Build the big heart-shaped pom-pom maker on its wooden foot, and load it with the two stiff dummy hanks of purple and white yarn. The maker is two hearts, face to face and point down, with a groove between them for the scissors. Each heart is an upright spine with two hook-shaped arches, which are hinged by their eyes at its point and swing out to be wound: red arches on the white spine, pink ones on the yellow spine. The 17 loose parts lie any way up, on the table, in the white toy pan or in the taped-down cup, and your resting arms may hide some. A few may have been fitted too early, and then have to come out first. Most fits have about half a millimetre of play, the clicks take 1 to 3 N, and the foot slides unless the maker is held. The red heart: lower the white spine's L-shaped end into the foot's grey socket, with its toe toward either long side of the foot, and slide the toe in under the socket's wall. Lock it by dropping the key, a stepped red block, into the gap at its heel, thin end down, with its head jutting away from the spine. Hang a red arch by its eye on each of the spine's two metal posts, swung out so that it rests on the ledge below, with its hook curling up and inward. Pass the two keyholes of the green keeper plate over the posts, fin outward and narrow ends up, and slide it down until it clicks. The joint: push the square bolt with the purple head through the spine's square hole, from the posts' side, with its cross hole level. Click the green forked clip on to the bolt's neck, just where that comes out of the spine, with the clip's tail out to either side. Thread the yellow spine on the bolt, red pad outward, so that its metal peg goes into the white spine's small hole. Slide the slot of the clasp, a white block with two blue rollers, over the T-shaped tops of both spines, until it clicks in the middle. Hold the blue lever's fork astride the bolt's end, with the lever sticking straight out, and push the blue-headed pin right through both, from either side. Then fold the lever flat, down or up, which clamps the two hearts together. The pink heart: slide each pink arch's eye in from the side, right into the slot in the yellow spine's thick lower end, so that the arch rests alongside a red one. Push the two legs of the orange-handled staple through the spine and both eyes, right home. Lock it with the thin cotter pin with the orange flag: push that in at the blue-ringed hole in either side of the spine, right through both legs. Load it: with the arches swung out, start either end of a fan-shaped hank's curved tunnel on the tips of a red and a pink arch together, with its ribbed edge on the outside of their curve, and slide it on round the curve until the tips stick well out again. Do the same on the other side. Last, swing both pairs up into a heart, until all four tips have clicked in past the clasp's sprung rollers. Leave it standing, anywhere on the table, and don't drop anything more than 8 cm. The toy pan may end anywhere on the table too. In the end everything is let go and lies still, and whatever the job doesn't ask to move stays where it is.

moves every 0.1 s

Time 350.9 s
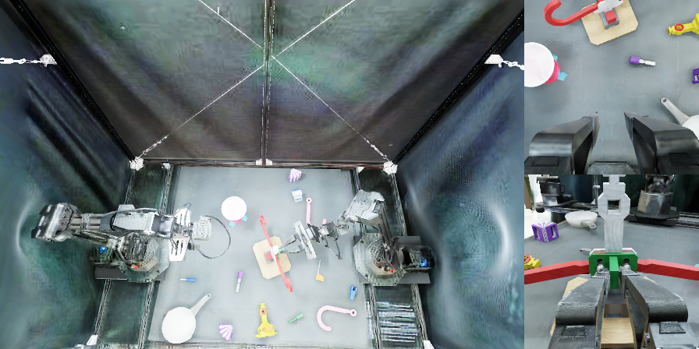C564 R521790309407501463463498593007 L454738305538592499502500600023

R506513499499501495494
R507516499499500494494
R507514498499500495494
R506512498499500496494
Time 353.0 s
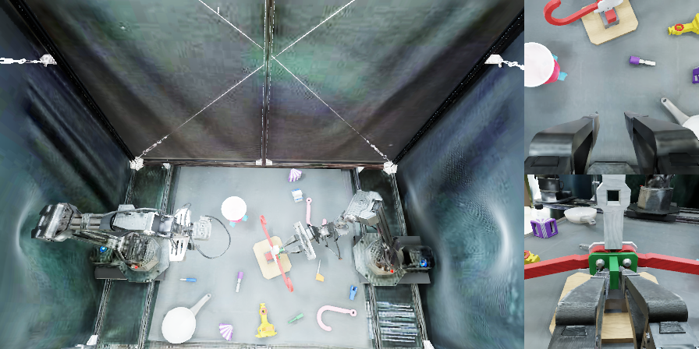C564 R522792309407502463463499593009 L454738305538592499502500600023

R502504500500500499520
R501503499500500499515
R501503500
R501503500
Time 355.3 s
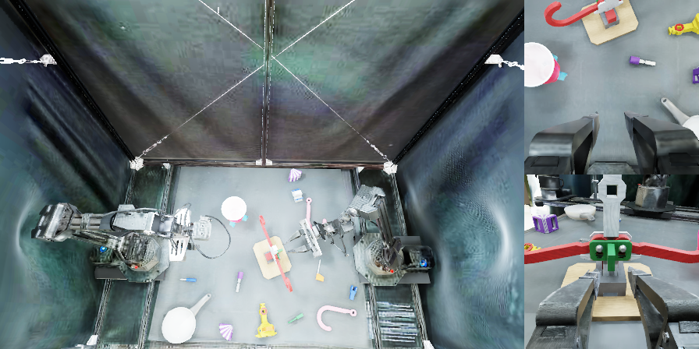C564 R528792312407504463463498593029 L454738305538592499502500600023

R506499515507494492517
R496498526511496489509
R489498537514499488500
R489499529512500491500
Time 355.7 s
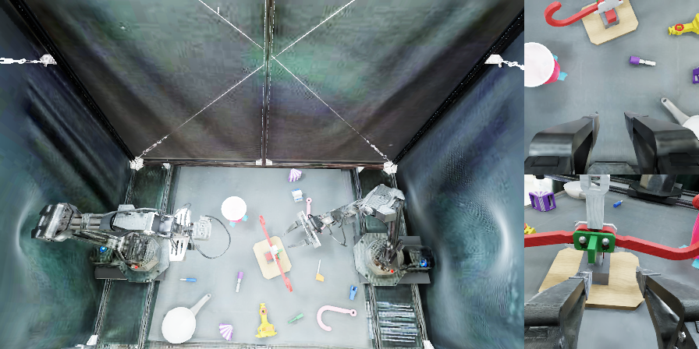C564 R527792319411520459457492590042 L454738305538592499502500600023

R489497531511504493500
R486494536511506493500
R485492541511508493500
R484489542510510494500
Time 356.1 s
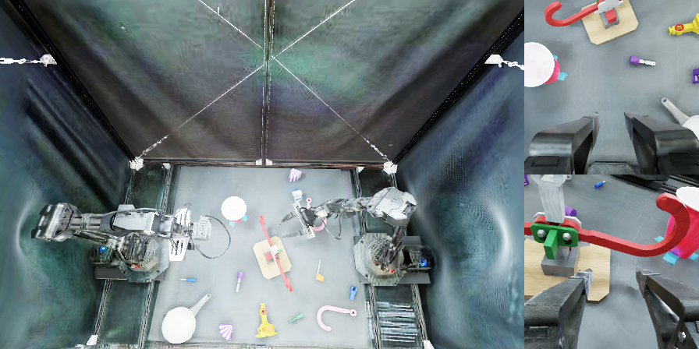C564 R522791330411533468461484591042 L454738305538592499502500600023

R484486542509511495500
R483483542508512496500
R488487532506509498500
R487484530505509499500
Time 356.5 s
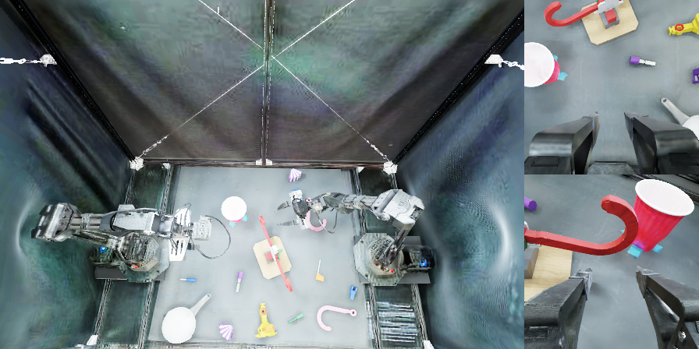C564 R517788341410540481470479593042 L454738305538592499502500600023

R485479534505512499500
R483476538505514499500
R486479528504510501500
R483473531503512502500
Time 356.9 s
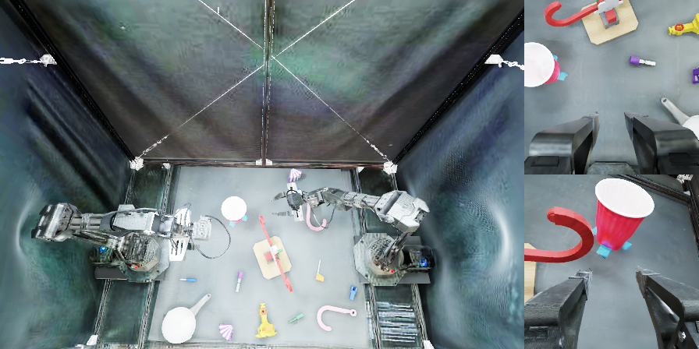C564 R513782352410542495482475595042 L454738305538592499502500600023

R478463541503518502500
R474454545502522504500
R473451543500523506500
R474450537497522507500
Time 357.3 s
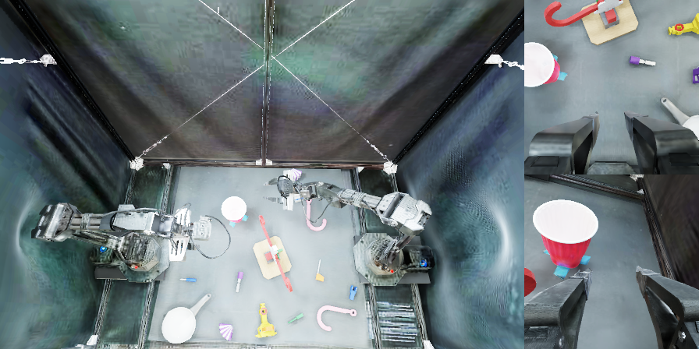C564 R505770366410540517507474596042 L454738305538592499502500600023

R475452533494522508500
R476453527492521509500
R477456521491520509500
R478461515488519509500
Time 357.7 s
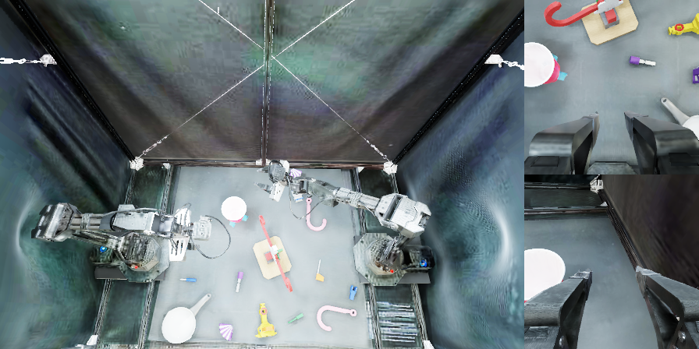C564 R497757374414536536532485593042 L454738305538592499502500600023

R478466509486517509500
R479473505485516508500
R479479501484515507500
R479485495483514506500
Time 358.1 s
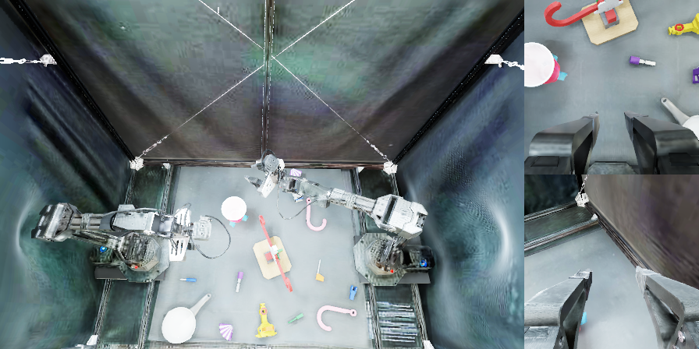C564 R490750375419538544550507586042 L454738305538592499502500600023

R479489492482514506500
R478493487482512505500
R478496483482511504500
R478500479481510503500
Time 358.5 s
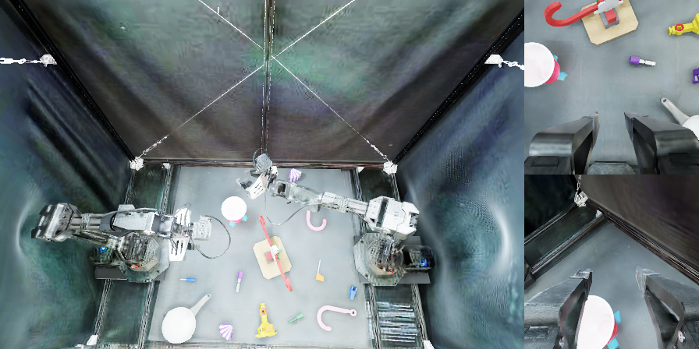C564 R484750371423544546561526575042 L454738305538592499502500600023

R479502475480509502500
R480504471479508501500
R480506469479508501500
R482510466480508500500
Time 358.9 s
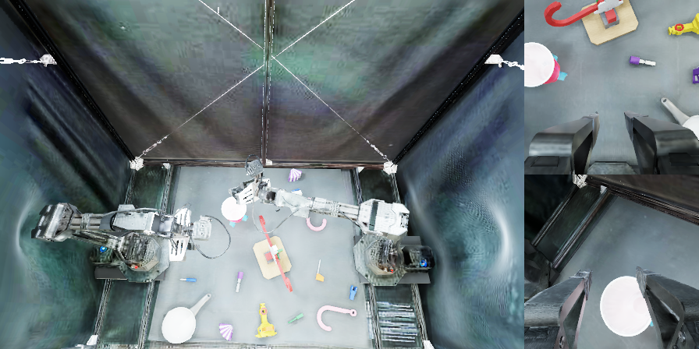C564 R477755359429558540569545557042 L454738305538592499502500600023

R483510464481507499500
R488505474487504499500
R489506475488503498500
R489507472486504498500
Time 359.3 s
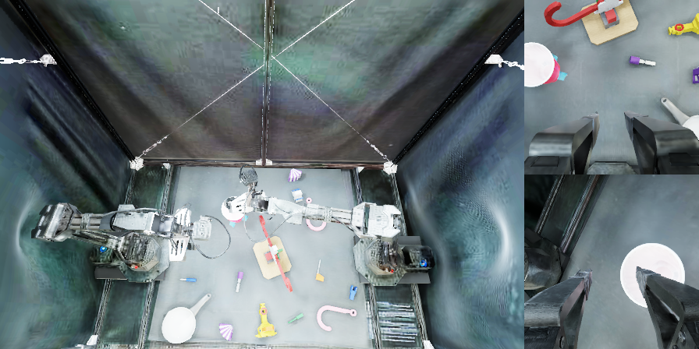C564 R474760350433566533573551545042 L454738305538592499502500600023

R490506474487504498500
R490508469487503497500
R491509467487503497500
R492508471488503497500
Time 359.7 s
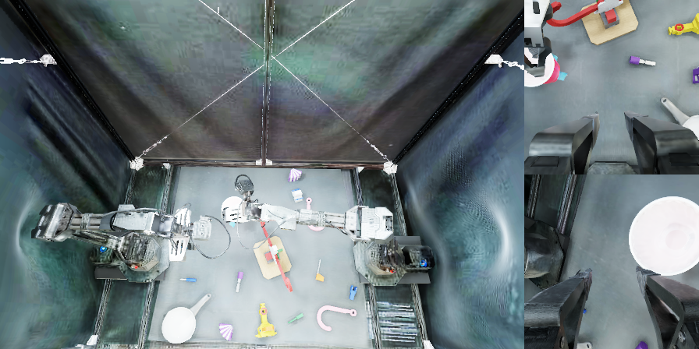C564 R472767337439576523579554530042 L454738305538592499502500600023

R493509469488503496500
R495510466487504495500
R495509467488503495500
R497511467489503494500
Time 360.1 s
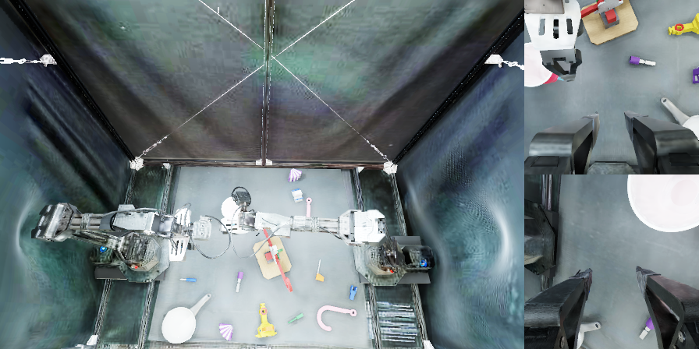C564 R471774325447584513584551518042 L454738305538592499502500600023

R498511466488503493500
R499510468489503493500
R501511468489504492500
R502513467489504491500
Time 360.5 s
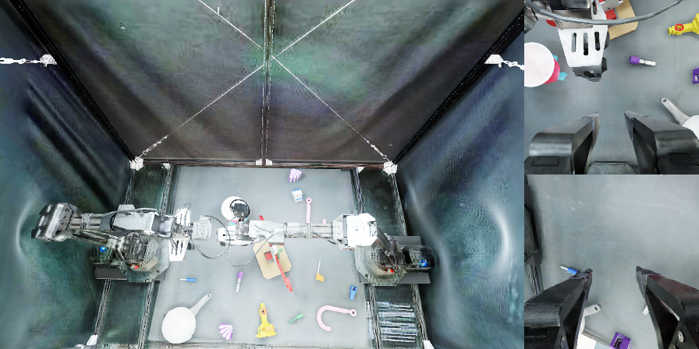C564 R472781313457590502590543507042 L454738305538592499502500600023

R502512469490503492500
R504513469491503491500
R507514469491504489500
R506511473492504491500
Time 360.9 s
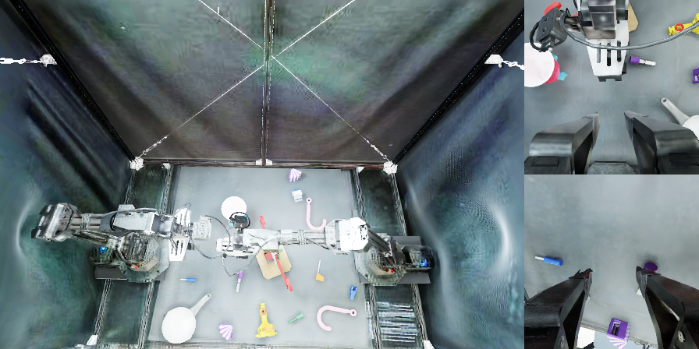C564 R475789302470595493595530498042 L454738305538592499502500600023

R509513474493504490500
R509512478494505489500
R509512480495505489500
R504504487497502494500
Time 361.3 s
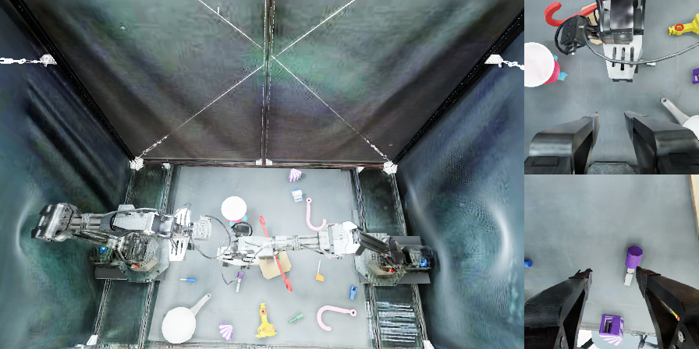C564 R480796295484598487598515491042 L454738305538592499502500600023

R504502491498502495500
R504502493498503495500
R505503493498503495500
R504501494499502496500
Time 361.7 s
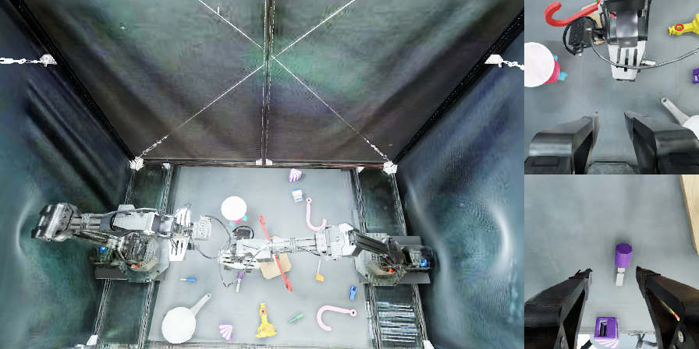C564 R482799292491598485599507487042 L454738305538592499502500600023

R502499495499502497500
R502499496499502497500
R502499496500502497500
R501497497
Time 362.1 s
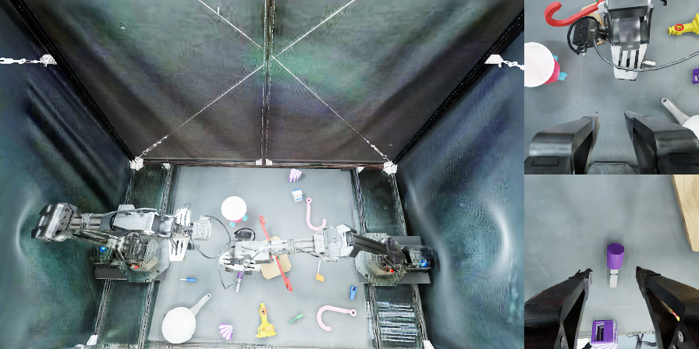C564 R484801290496599484599502485042 L454738305538592499502500600023

R501498497500501499500
R501497497500501498500
R501497499
R499495500
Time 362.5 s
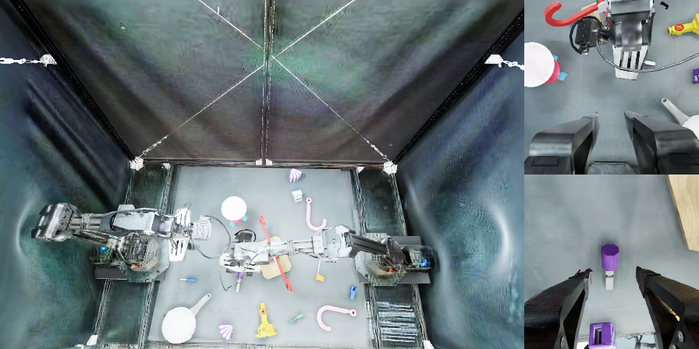C564 R485803290499599484599499484042 L454738305538592499502500600023

R497493500
R497493499
R497493500
R496493500
R497493500
R497492500
R497493500
R497493500
R497493500
R497493500
R498494500
R498495500
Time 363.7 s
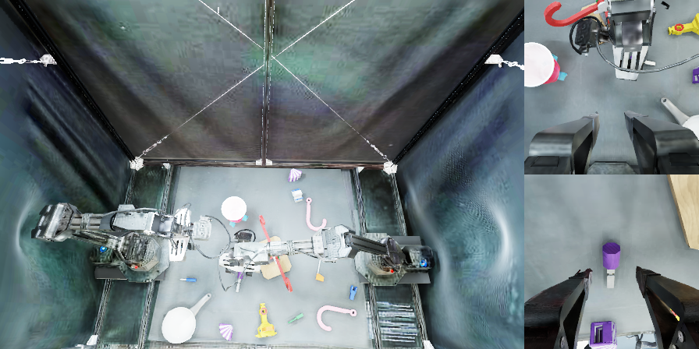C564 R485802290498599484599499484042 L454738305538592499502500600023

R499496500
R499497501
R499497500
R499497500
R500498500
R499498501
R500498500
R500497500
R500498500
R500497500
R500498500
R500507500500501501500
R500514500
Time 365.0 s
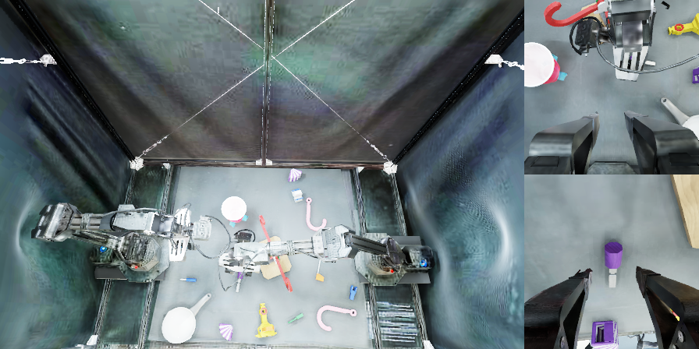C564 R484803290497599484599500483042 L454738305538592499502500600023

R501517500500501501500
R502513500
R503514499
R503515499
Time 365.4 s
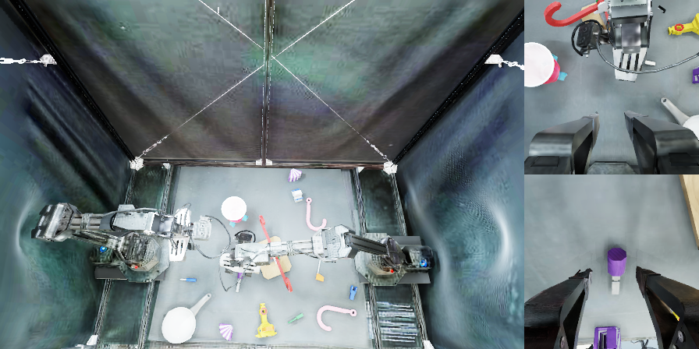C564 R483806290495599484598502482042 L454738305538592499502500600023

R504516498
R503515498
R504515498
R504514499
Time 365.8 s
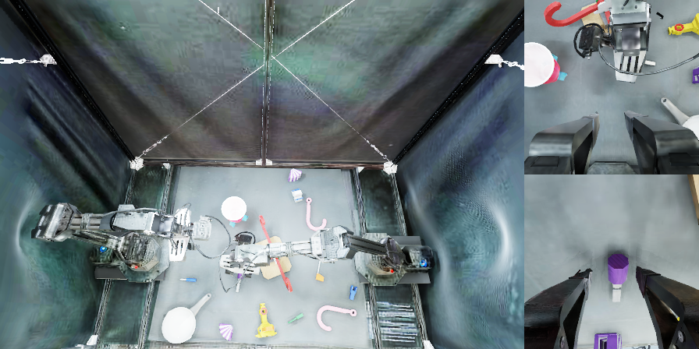C564 R483809289495599484598502482042 L454738305538592499502500600023

R504513499
R504510499
R504508499
R504507500
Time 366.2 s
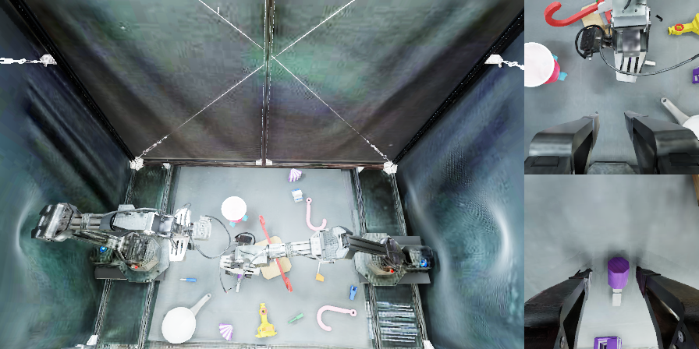C564 R483811289495599484598502482042 L454738305538592499502500600023

R504506500
R504505500
R504505500
R504505500
R504506500
R504505500
R504506500
R504505500
R504504501
R504505500
R503505500
R503505500
R504504500
R504504500
R503504500
R504505500
R503505500
R503505501
R504504500
R504504500
R503505500
R503505500
R503504500
R504504500
R504505500
R503505500
R503505500
R503505500
R503504500
R504504500
R503504499
R503504500
R503503500
R503503500
R503504500
R502503500
R502503500
R502503499
R502503501
R503503500
R502502500
R502503500
R502503500
R502503500
R502502500
R502502500
R501502500
R501502500
hold
R501502500
hold
hold
R501502500
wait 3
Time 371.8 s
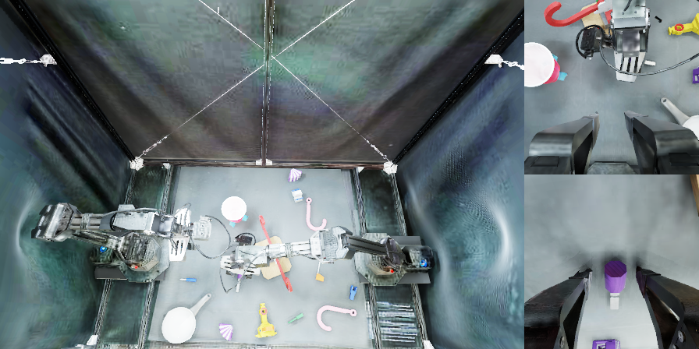C564 R484812289496599484598501482042 L454738305538592499502500600023

R501501500501500500460
R501502500501500500460
R501501500500500500472
R500500500500500500482
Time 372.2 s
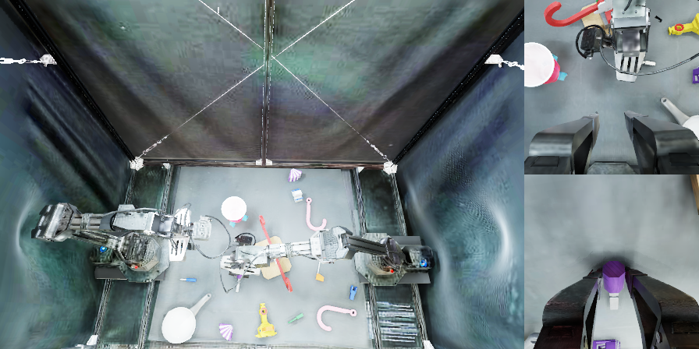C564 R484812289496599484598502482019 L454738305538592499502500600023

R500501501500500500482
R501501500500500500482
R501501500
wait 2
R501502500
R501501500
R501486501 L489503489500506504529
R501471500 L478505478500512508529
R500471500 L480504478500512507517
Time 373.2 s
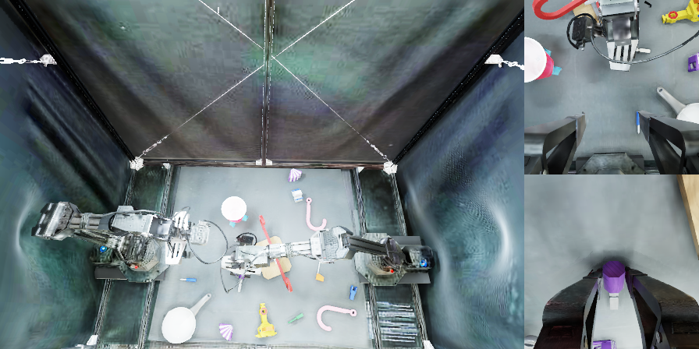C564 R486811289499599484598498483019 L451739301533594496509501600050

R496457500500500503490 L483506476500513505500
R495447500501501505490 L485507474499515505500
R496447500501501505490 L487507474499515504500
R500447500501502505490 L489508475498514503500
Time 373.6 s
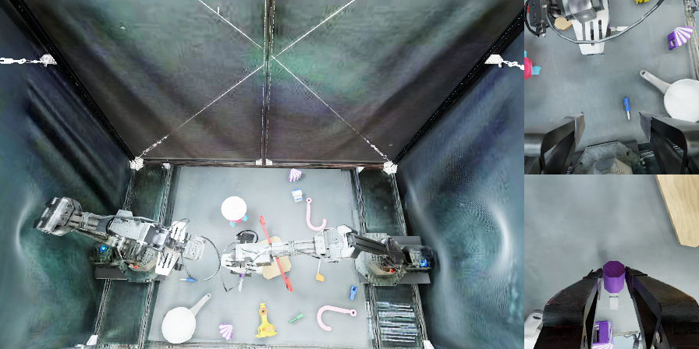C564 R487800289500599485598498482019 L446741293528596490524503597052

R503446500501503505490 L491508475497514503500
R506442501502504506490 L492508473497514502500
R505457501501502505490 L495506480498510501500
R507458501501502504490 L496507478497511501500
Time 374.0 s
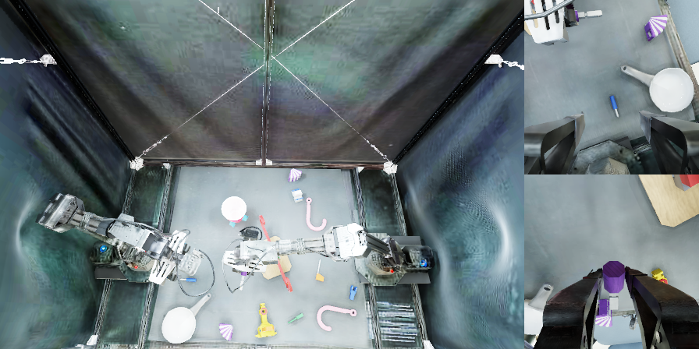C564 R490787289496599486598501479019 L444742285525596483538506592052

R510456503501503504490 L497508475496512500500
R514450503501504504490 L496509470496514500500
R510461502501503503490 L497507478497510500500
R511461503501503503490 L498507476496510500500
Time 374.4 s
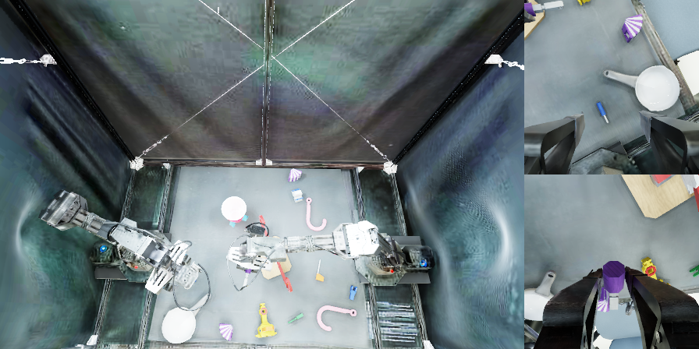C564 R494776290495599487597502475019 L444744277523594476549510586052

R514459503501504503490 L498507473495511499500
R517452504501505504490 L497508467494513498500
R513463503501503504490 L497507475495510499500
R514465504500503503490 L498507475494509499500
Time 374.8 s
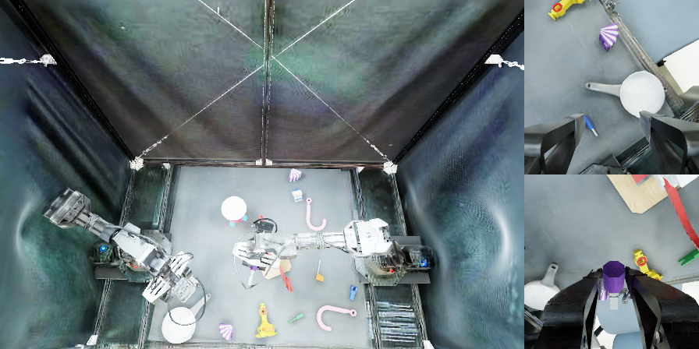C564 R499765291493599488596503472019 L443746268521592467560514579052

R518462506500505503490 L498507471493510498500
R521456507500506503490 L498508465492512498500
R515465507500505503490 L497506473495509498500
R517468508500505503490 L498507472494508498500
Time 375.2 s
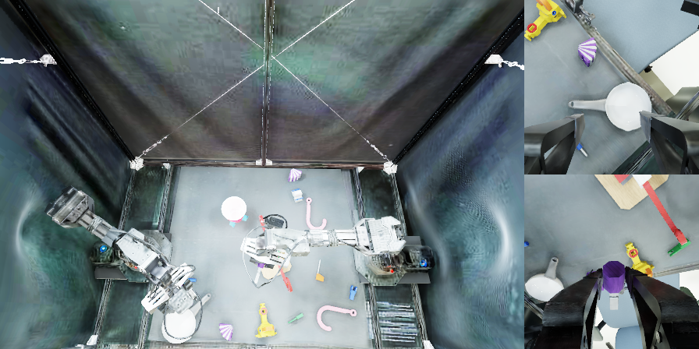C564 R505754291492599489594504467019 L444747259520589458568518571052

R520467511500506503490 L498507467492508497500
R524461512499507503490 L499507462490510496500
R517470512499506502490 L498506472493507498500
R519472511499506502490 L499505472492505497500
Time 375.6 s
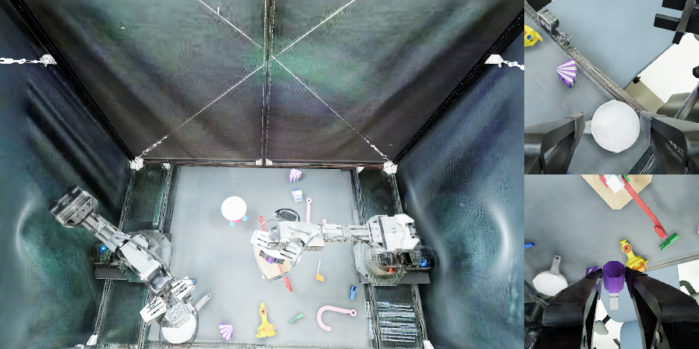C564 R511745293490599488593505463019 L444749249520584449575521563052

R523471512498507502490 L500505466490506496500
R528466513498509503490 L500506460489507495500
R520474512499507502490 L499505471492505496500
R521481514497509502490 L501505470491502495500
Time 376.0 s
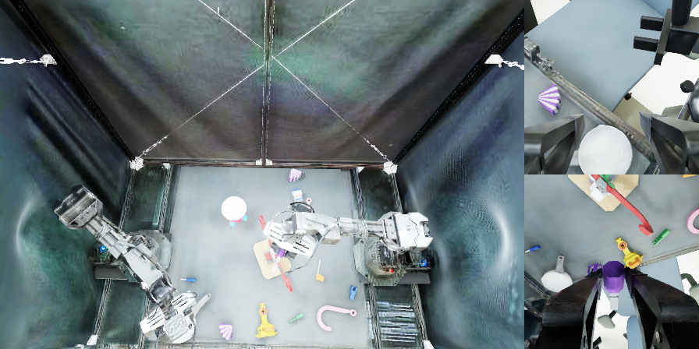C564 R520736296487598487589506455019 L445751238522576438580523556052

R524486518496512501490 L505506465488501494500
R525485521496514501490 L506506463488501493500
R512503519497512501490 L509507469489498493500
R499522517497509500490 L512507473490496493500
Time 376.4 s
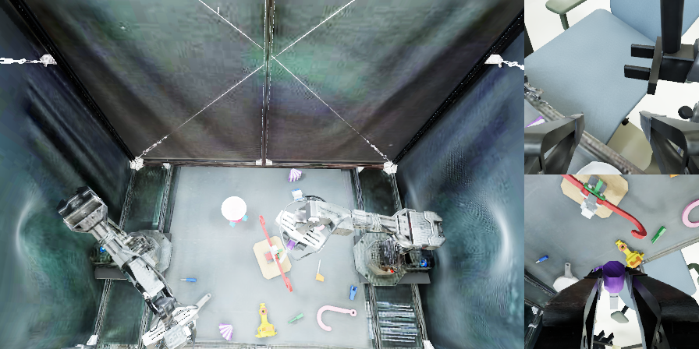C564 R527735302485598485582503443019 L449753226529564429581523553052

R492534516498508499490 L514508475490494492500
R493524512499506500490 L509506483493496495500
R500526513499509500490 L513510489494493494500
R506531514499512500490 L521513491494488492500
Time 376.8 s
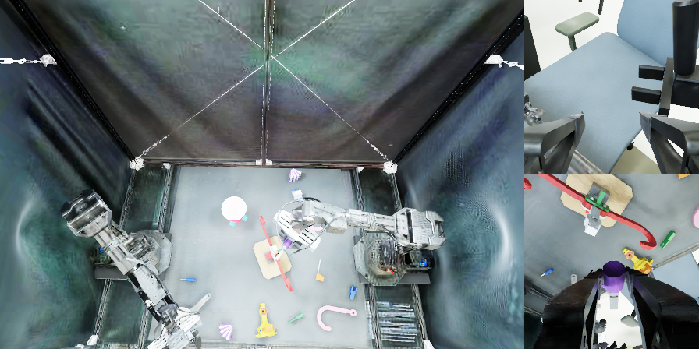C564 R526746306485598484577501437019 L455756220540555427579521558052

R506522514500511501490 L517511493495490493500
R515517515499514501490 L518511499497489492500
R524515514498518502490 L523514505498486491500
R519511513499515502490 L518511506499488493500
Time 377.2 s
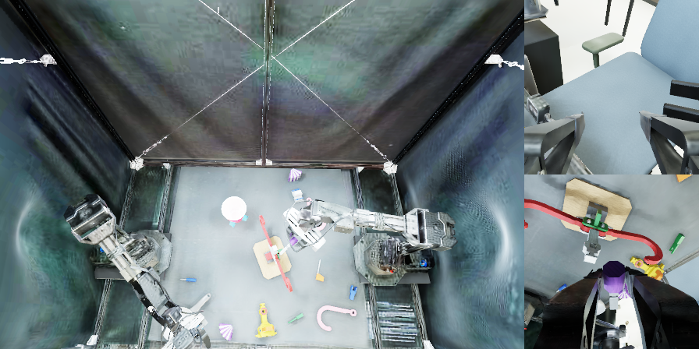C564 R532753309482597486565501424019 L463760220556547432571516569052

R515517512499514502490 L514511509501489495500
R515527511498515501490 L516511513501488495500
R514529512498515502490 L516512514501487495500
R512532513499515502490 L516511516502487494500
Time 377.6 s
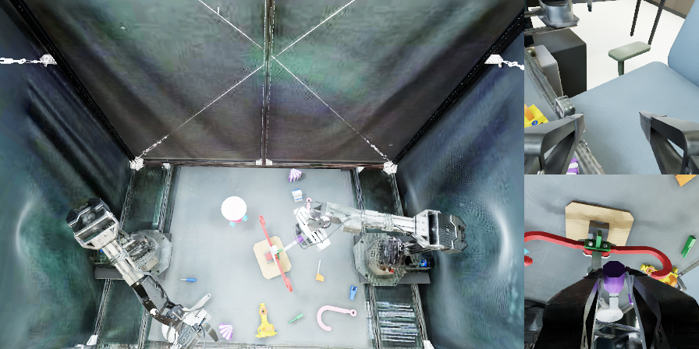C564 R538762312478597487552500415019 L470764225569544442560510579052

R510535511499514501490 L514510518502488494500
R510539510498514501490 L513511520503488494500
R506527508499510501490 L508508514503492496500
R494519503499507501490 L510508519503490495500
